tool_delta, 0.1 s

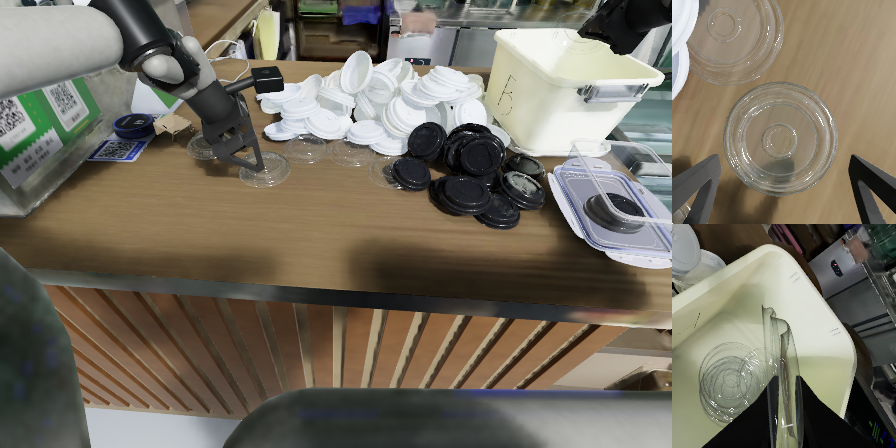R 433 172 637, -15 50 85, 60 -64 48, 10. L -140 322 488, 39 90 17, 32 4 -95, 82. Base. Camera 373, 0 72 70, 100 -1 0

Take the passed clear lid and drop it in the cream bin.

R500502499500500500499 L500500501500500500501 B500500500
